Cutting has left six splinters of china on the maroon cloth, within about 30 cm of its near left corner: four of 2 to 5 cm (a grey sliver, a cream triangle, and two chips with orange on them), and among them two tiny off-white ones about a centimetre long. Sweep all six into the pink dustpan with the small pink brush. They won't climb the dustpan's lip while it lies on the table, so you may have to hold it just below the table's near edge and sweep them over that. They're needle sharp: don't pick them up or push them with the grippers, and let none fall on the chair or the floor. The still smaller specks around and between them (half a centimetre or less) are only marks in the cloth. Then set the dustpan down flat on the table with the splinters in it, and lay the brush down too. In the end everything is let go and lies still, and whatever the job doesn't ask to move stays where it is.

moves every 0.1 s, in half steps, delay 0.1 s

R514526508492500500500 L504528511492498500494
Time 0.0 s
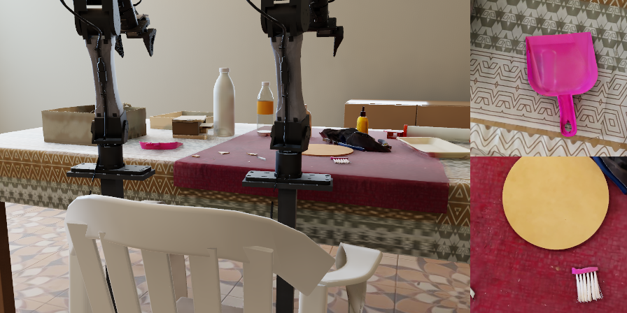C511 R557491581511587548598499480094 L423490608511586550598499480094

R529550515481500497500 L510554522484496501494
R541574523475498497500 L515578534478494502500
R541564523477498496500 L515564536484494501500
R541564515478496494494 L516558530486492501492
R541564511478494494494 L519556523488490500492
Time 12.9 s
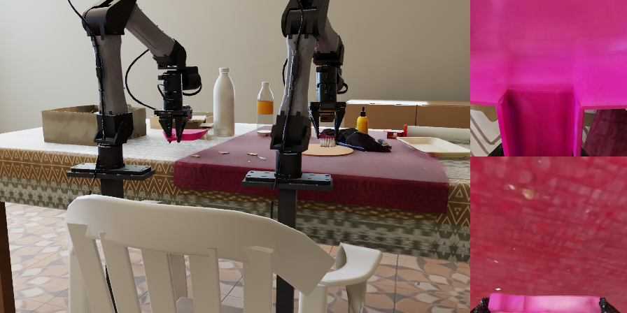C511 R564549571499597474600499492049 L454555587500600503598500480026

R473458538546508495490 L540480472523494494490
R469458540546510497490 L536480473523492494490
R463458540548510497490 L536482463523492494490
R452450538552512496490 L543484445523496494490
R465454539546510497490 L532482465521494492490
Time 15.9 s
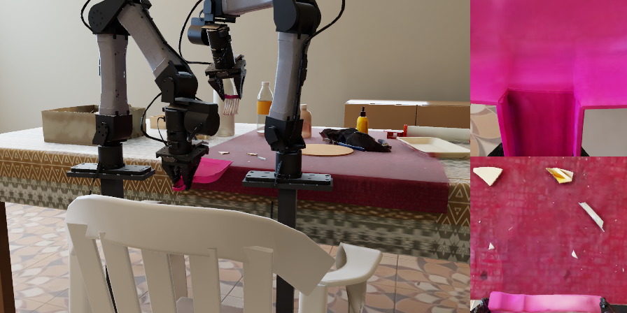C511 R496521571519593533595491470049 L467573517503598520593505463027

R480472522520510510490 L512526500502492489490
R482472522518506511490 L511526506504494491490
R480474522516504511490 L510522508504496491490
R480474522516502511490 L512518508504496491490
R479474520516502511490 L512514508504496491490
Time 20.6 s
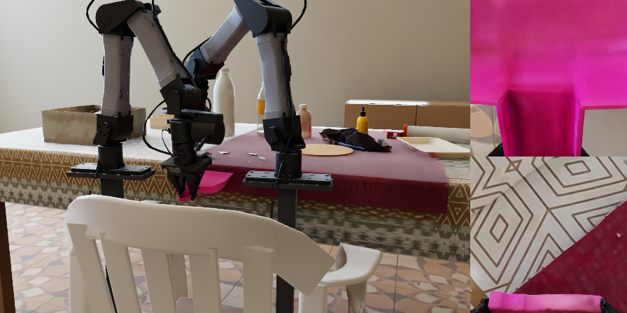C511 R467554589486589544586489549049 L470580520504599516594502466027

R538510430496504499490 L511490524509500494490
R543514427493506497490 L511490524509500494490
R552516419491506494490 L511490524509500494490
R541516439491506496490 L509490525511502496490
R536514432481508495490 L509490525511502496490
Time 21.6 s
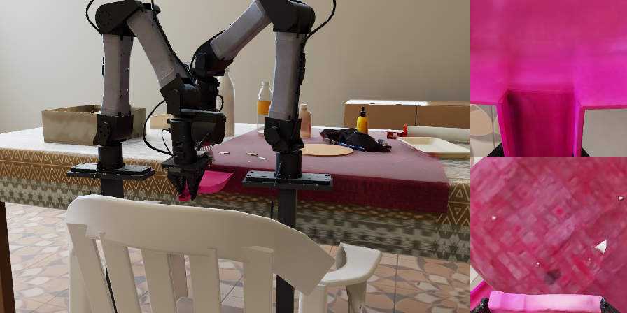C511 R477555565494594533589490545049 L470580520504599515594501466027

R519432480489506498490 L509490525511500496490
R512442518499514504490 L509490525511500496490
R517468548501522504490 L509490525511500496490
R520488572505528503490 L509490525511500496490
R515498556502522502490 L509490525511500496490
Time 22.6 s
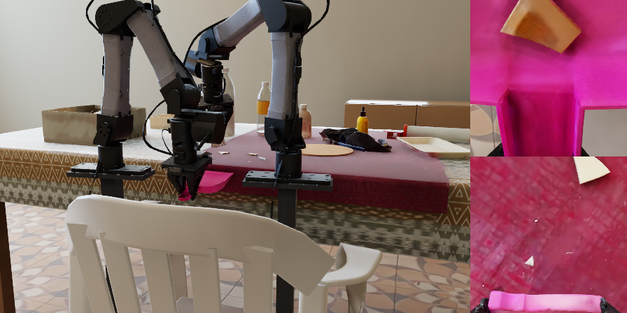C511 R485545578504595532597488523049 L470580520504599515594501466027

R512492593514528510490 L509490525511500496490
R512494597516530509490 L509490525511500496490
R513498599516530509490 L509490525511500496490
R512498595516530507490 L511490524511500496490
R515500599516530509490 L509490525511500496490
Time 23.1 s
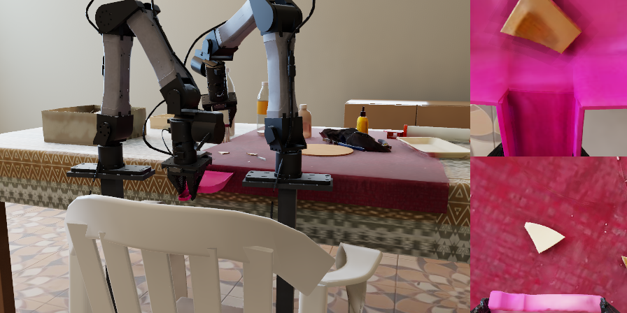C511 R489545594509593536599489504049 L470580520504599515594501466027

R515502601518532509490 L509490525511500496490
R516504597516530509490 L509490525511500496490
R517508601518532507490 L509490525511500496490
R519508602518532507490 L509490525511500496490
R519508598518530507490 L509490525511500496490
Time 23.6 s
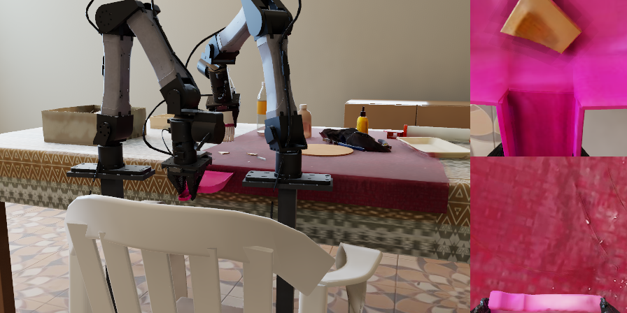C511 R493546609515591539598490485049 L470580520504599515594501466027

R508526551514520508490 L511490524511500496490
R497542507511510506490 L511490524511500496490
R488548478509504506490 L509490525511500496490
R484542466507504505490 L509490525511500496490
R471508465512502508490 L509490525511500496490
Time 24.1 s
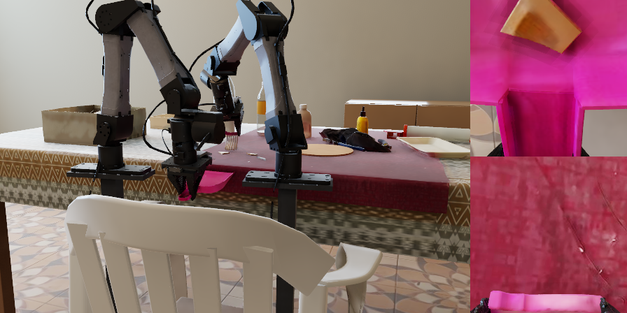C511 R496554613519590539596490475049 L470580520504599515594501466027

R466502451510500510490 L511490524511500496490
R465502431506496509490 L511490524511500494490
R464504419502492510490 L509490525511500496490
R474504440501494508490 L509490525511500496490
R480504437499492506490 L509490525511500496490
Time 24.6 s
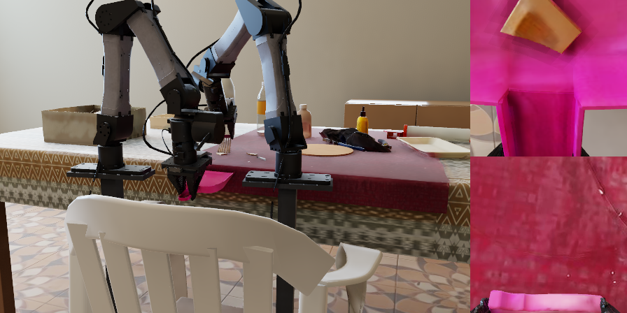C511 R490554601517588544597492479049 L470580520504599515594501466027

R483506430497492505490 L511490524511500496490
R487506431497492505490 L509490525511500496490
R492508424494492503490 L511490524511500494490
R499510419492494500490 L509490525511500496490
R501510420489494498490 L511490524511500496490
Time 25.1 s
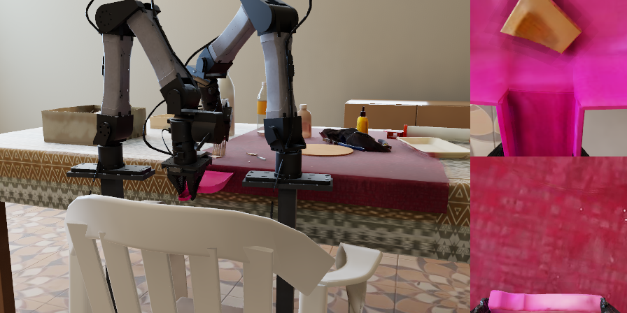C511 R487554590514588545599493485049 L470580520504599515594501466027

R500510413491492498490 L511490524511500496490
R501510406492492500490 L511490524511500494490
R506510424492496500490 L511490524511500494490
R504514422486496501490 L509490525511500496490
R499516419482496503490 L511490524511500496490
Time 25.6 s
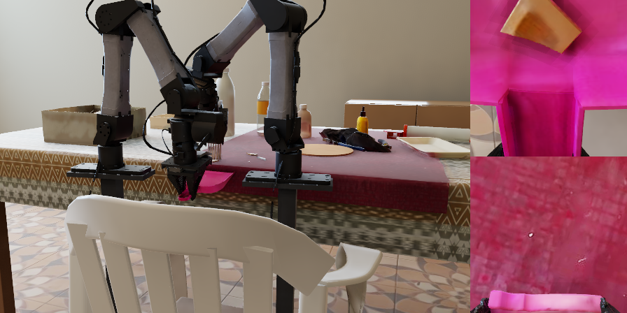C511 R484554576511589545599492492049 L470580520504599515594501466027

R499516419480496504490 L509490525511500496490
R501516408478498502490 L511490524511500494490
R508518403476502501490 L511490524511500494490
R509488429482504501490 L511490524511500496490
R515458459488506502490 L509490525511500496490
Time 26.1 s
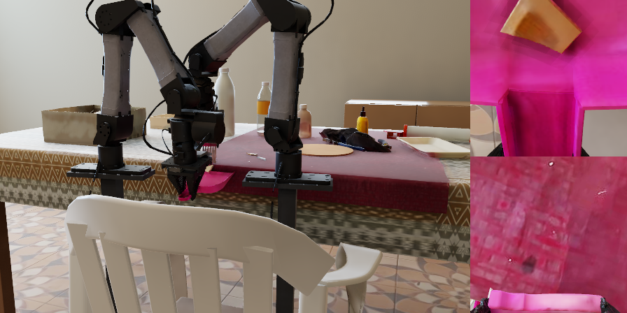C511 R480555563507591540600493497049 L470580520504599515594501466027

R513428492496510503490 L511490524511500494490
R504434501499508504490 L511490524513500493490
R516432501500512502490 L509490525513500495490
R538432497500516498490 L511490524511500494490
R549418499502520498490 L511490524511500494490
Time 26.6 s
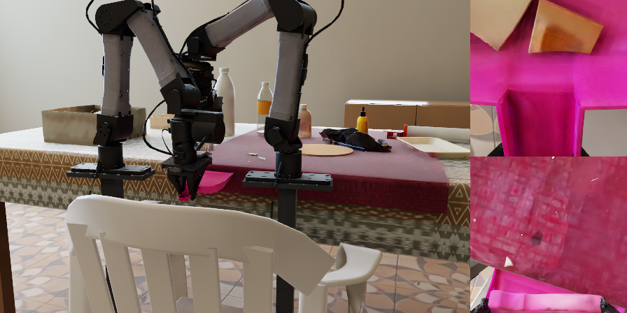C511 R480544561507592539600495494049 L470580520504599515594501466027

R549406503504522501490 L511490524513500493490
R553406500504524499490 L511490524513500495490
R555412498504524497490 L509490525511500496490
R557412497501524494490 L511490524511500494490
R557416497500524492490 L511490524513500493490
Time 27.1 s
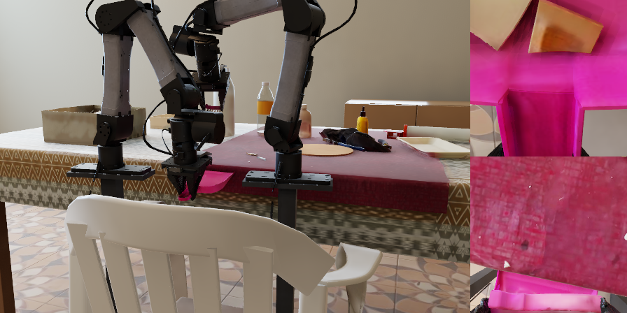C511 R485526562508591542598499482049 L470580520504599515594501466027

R555424498498524490490 L511490524513500493490
R546456493496518491490 L511490524513500493490
R541468492496514491490 L509490525513500495490
R535476493496512491490 L511490524513500493490
R528468499497512494490 L511490524511500494490
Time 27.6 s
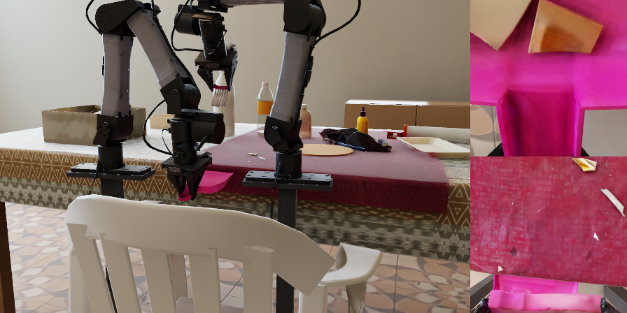C511 R490514562512590542596499473049 L470580520504599515594501466027

R525470501499512496490 L511490524511500494490
R522478500497510494490 L511490524513500493490
R522484498497508494490 L511490524513500493490
R520486500497508494490 L511490524513500493490
R516492501497508494490 L511490524513500493490
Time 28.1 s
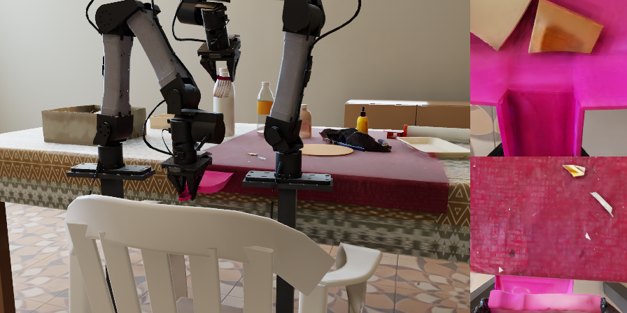C511 R492508562514590542595500469049 L470580520504599515594502466027

R514490501497506496490 L511490524513500493490
R512488500498506498490 L511490524513500493490
R512488500 L511490524511500494490
R510494500 L511490524511500494490
R510500500497504496490 L511490524511500496490
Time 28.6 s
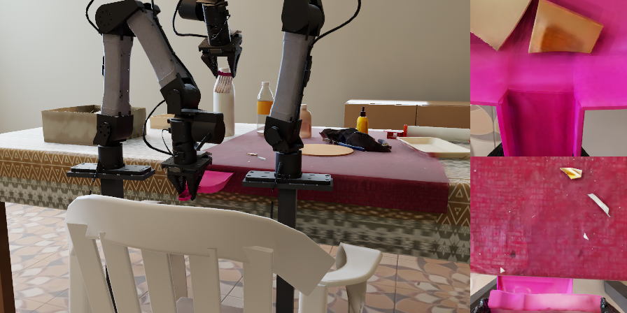C511 R492505562513590542594501467049 L470580520504599515594501466027

R510502500497504496490 L509492525513500495490
R510502500497504496490 L511492524513500495490
R510502500497504496490 L511492524513500495490
R510502500497504496490 L511492524513500493490
R508502500 L509492525513500495490
R508502500 L511492524513500495490
R508502500 L511492524513500493490
R508502500 L511492524513500493490
R508502500 L509492525513500495490
R508502500 L511492524513500495490
R508502500 L511492524513500493490
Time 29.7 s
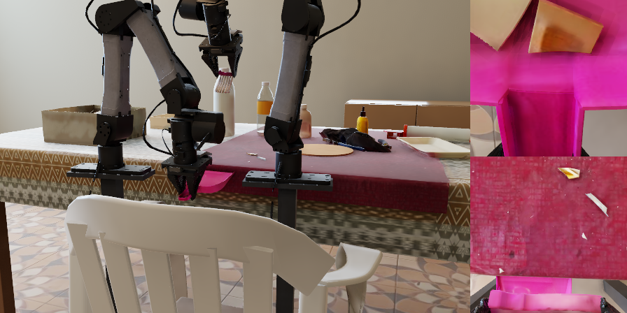C511 R493505562514590542594501466049 L470580520504599514594501466027

R506502499 L511492524513500493490
R506500497 L509492525513500495490
R504500497 L511492524513500495490
R506500497 L511492524513500493490
R506500497 L511492524513500493490
R506500497 L511492524513500495490
R484522503498484500490 L509492525513500495490
R463542509498468502490 L511492524513500493490
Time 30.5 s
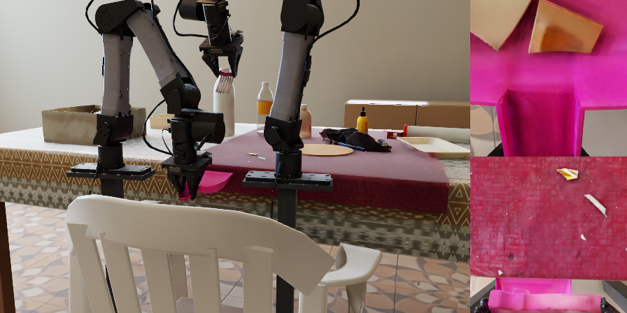C511 R493505563515590541594501466049 L470580520504599514594501466027

R459544510500468502490 L511492524513500493490
R445550521501462506490 L509492525513500495490
R436554528502458510490 L511492524513500495490
R438556530501458508490 L511492524513500493490
R430560529502454510490 L511492524513500493490
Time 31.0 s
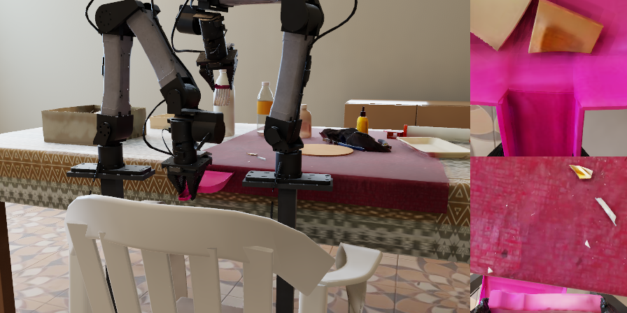C511 R490515564514590541598493482049 L470580520504599514594501466027

R423562535502450510490 L509492525513500495490
R430556529502456510490 L511492524513500493490
R425558532502452510490 L511492524513500493490
R421562533502448510490 L511492524513500495490
R432550527502458510490 L511492524513500495490
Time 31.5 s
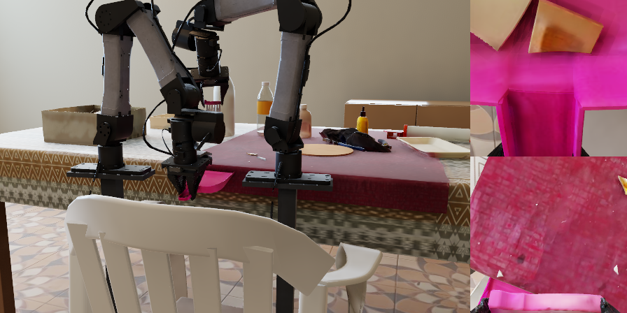C511 R482527568505591542600492505049 L470580520504599514594501466027

R428554528502454510490 L511492524513500493490
R422556531502448512490 L511492524513500493490
R433546525502458512490 L511492524513500495490
R428552526502454512490 L509492525513500495490
R422554529505448513490 L511492524513500493490
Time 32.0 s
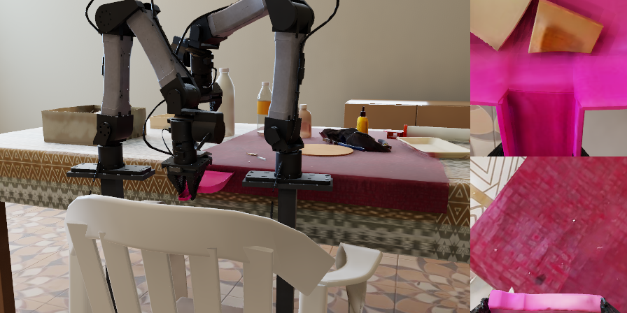C511 R475537572498592540595490528049 L470580520504599514594501466027

R431544525505456513490 L509492525513500495490
R430552525505452513490 L511492524513500493490
R422552529505448515490 L511492524513500493490
R431542523505456513490 L511492524513500493490
R448538506507470517490 L511492524513500493490
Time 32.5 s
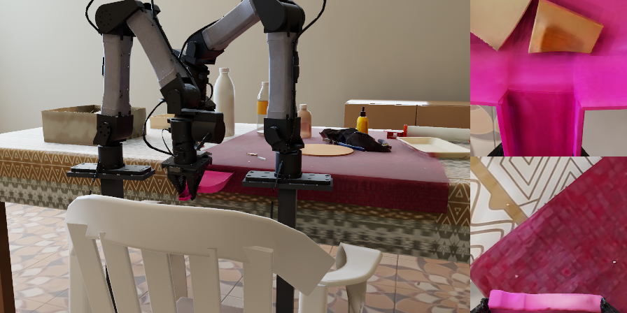C511 R468548576489592537586490550049 L470580520504599514594501466027

R461526489510482522490 L511492524513500495490
R484532468503488516490 L511492524513500495490
R498526456496490511490 L511492524513500493490
R493514461496490509490 L511492524513500493490
R502516447489490504490 L511492524513500493490
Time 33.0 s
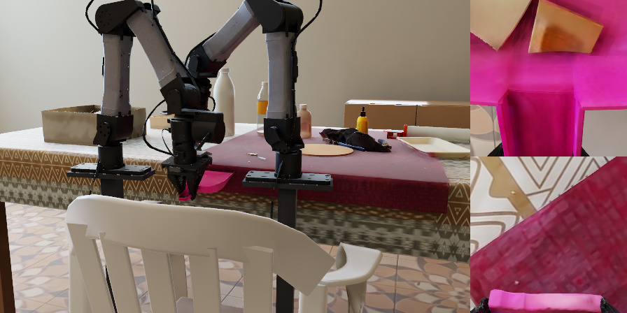C511 R468555574486592537583490555049 L470580520504599514594501466027

R512516435482492499490 L511492524513500495490
R517518428479494498490 L509492525513500495490
R521518429479494496490 L511492524513500493490
R522516433479496496490 L509492525513500493490
R524516434479496496490 L511492524513500493490
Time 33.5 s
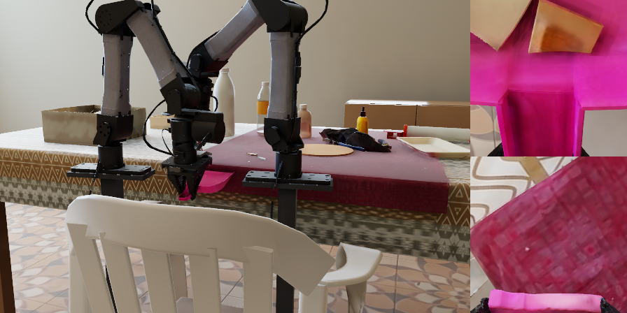C511 R470555568488593534582491556049 L470580520504599514594501466027

R516472456487498498490 L509492525513500495490
R508426478494500501490 L509492525513500495490
R523426506501514504490 L511492524513500493490
R538440529505528507490 L511492524513500493490
R547474524503528504490 L511492524513500493490
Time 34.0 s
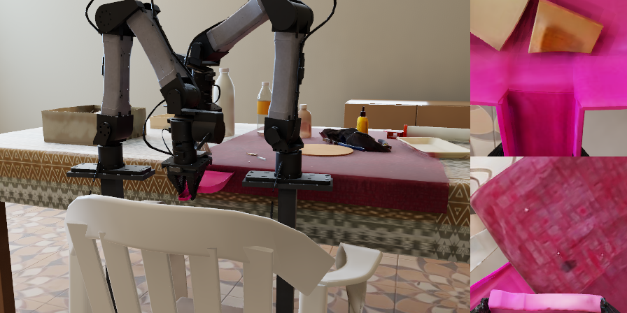C511 R474548565491595530584491554049 L470580520504599514594501466027

R553482535505534503490 L511492524513500495490
R547474544508536509490 L509492525513500495490
R532474539510530510490 L511492524513500493490
R537476544510532508490 L511492524513500493490
R540480549512536508490 L511492524513500493490
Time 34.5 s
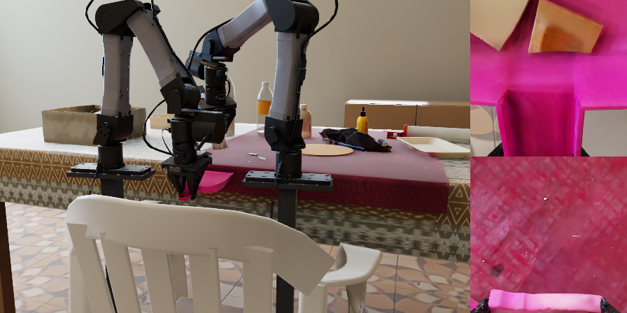C511 R486546573500595532594489533049 L470580520504599514594501466027

R528480542510528508490 L511492524513500495490
R532482553512532508490 L509492525513500495490
R532484559514534510490 L511492524513500493490
R522488551512528510490 L511492524513500493490
R528490562514532510490 L509492525513500495490
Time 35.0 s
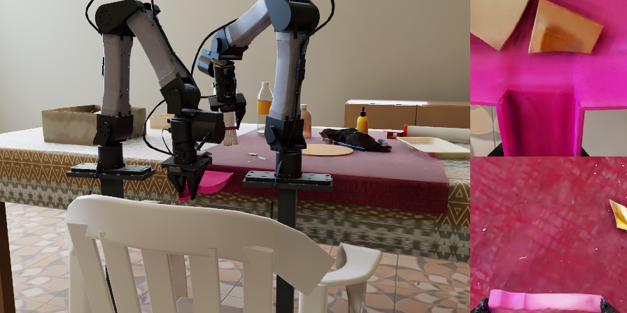C511 R496545580507594534599489511049 L470580520504599514594501466027

R525488570519534513490 L509492525513500495490
R517486568521530512490 L509492525513500495490
R526486572521534512490 L511492524513500493490
R532488575520536510490 L511492524513500493490
R525490569520530510490 L511492524513500495490
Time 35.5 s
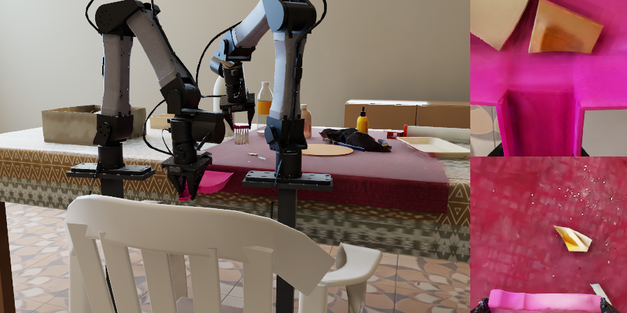C511 R505545588514593534599489489049 L470580520504599514594501466027

R532492571520534508490 L511492524513500495490
R534494573520536508490 L511492524513500493490
R525492567520530508490 L511492524513500493490
R536494571520534508490 L509492525513500495490
R540496574522536508490 L511492524513500495490
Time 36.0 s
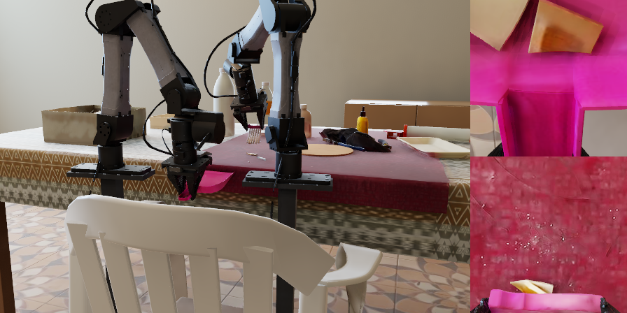C511 R515546596521592533594490466049 L470580520504599514594501466027

R529496568520530506490 L511492524513500495490
R538498570522534506490 L509492525513500493490
R540498574522536506490 L511492524513500493490
R531496567520530506490 L511492524513500493490
R511518539517518503490 L509492525513500495490
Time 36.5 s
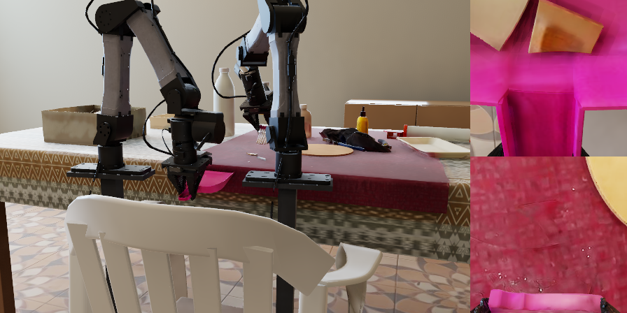C511 R524548605528591531584493446049 L470580520504599514594501466027

R483542507513506502490 L509492525513500495490
R475550497509500502490 L511492524513500493490
R465540488511498504490 L511492524513500493490
R460518493517498505490 L509492525513500495490
R456510472513498504490 L509492525513500495490
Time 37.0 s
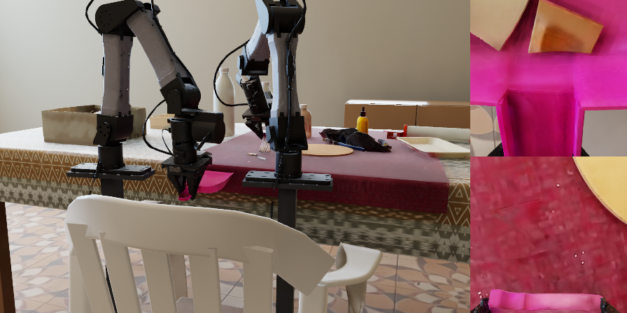C511 R525554603530591529580492441049 L470580520504599514594501466027

R454506448505498503490 L509492525513500495490
R460508449 L511492524513500493490
R456508441 L511492524513500493490
R450508430 L511492524513500493490
R455508433 L509492525513500495490
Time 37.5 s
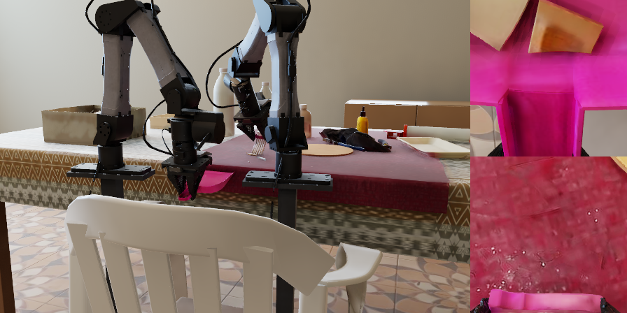C511 R518554596531589534581494442049 L470580520504599514594501466027

R454508427497498505490 L511492524513500493490
R455506423 L511492524513500495490
R460506430 L511492524513500495490
R458506427496498503490 L511492524513500493490
R459506424 L509492525513500493490
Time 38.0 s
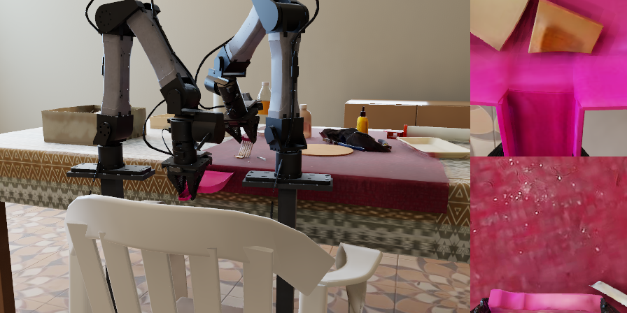C511 R508554586530589535583494444049 L470580520504599514594501466027

R465506433 L509492525513500495490
R464506427496498503490 L509492525513500495490
R464508425 L511492524513500493490
R466508429496498503490 L511492524513500493490
R458508429493498507490 L511492524513500495490
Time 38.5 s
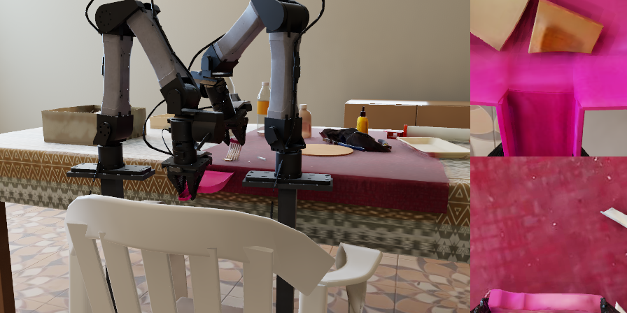C511 R499554575529589536584494447049 L470580520504599514594501466027

R454508429488498510490 L511492524513500495490
R454508431486498511490 L509492525513500493490
R451510422482498512490 L511492524513500493490
R450512416479502510490 L511492524513500495490
R460512428483502507490 L511492524513500495490
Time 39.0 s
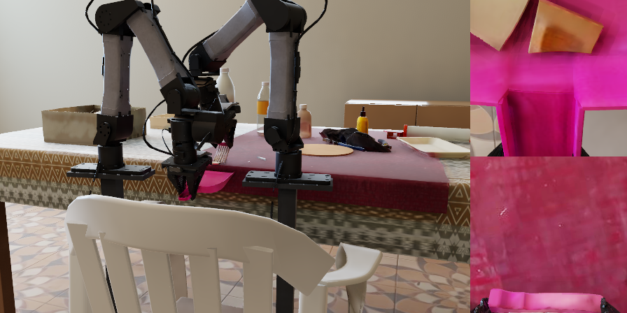C511 R490555564525590535586496450049 L470580520504599514594501466027

R482468459491504506490 L509492525513500495490
R501422486499504504490 L511492524513500493490
R514382499503496504490 L511492524513500493490
R529362501506490501490 L511492524513500493490
R546362497505484495490 L511492524513500495490
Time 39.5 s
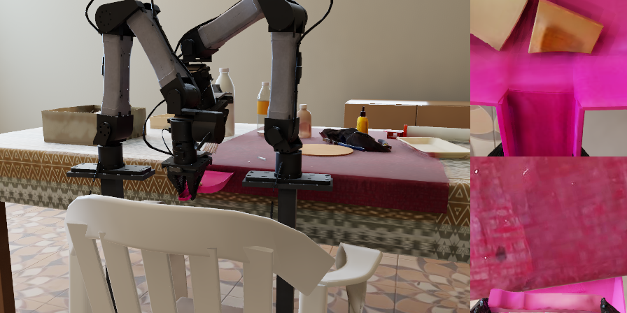C511 R485547560521592533586499449049 L470580520504599514594501466027

R555370498502480489490 L509492525513500495490
R557374497502478487490 L509492525513500495490
R554372496502476487490 L509492525513500495490
R546384495502476487490 L511492524513500493490
R540398495500478488490 L511492524513500493490
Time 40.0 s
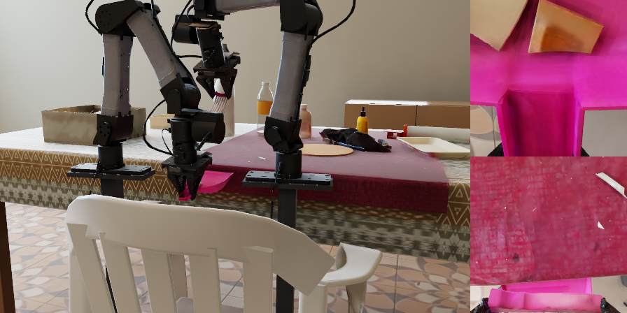C511 R490517563516590540590503456049 L470580520504599514594501466027

R529434494498482488490 L509492525513500495490
R521462492496486491490 L511492524513500495490
R517488491494488491490 L511492524513500493490
R513498492494490491490 L511492524513500493490
R509500492495492493490 L511492524513500493490
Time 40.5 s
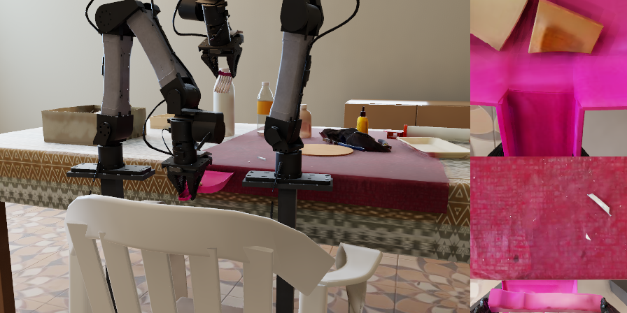C511 R493505563514590542593503463049 L470580520504599514594501466027

R507500493497494494490 L509492525513500495490
R505500493497494494490 L509492525513500495490
R505500495497496496490 L511492524513500495490
R505500495497496496490 L511492524513500493490
R505500495497494496490 L509492525513500493490
R505500495497494496490 L511492524513500493490
R505500495497494496490 L511492524513500495490
R505500495497496496490 L511492524513500495490
R505500495497496496490 L509492525513500495490
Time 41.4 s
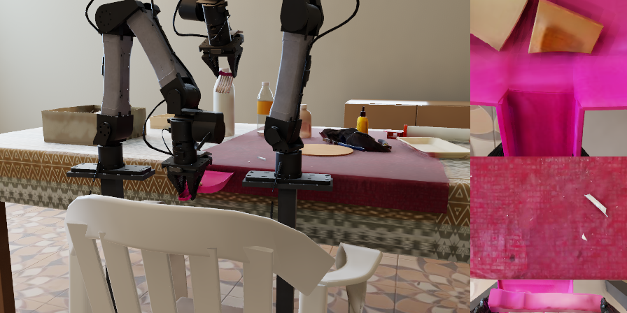C511 R493505563515590542593501464049 L470580520504599514594501466027

R505500495497496496490 L511492524513500493490
R523522504500510498490 L511492524513500493490
R541544513502522500490 L511492524513500493490
R544552516504526501490 L509492525513500495490
R537552524510530508490 L511492524513500493490
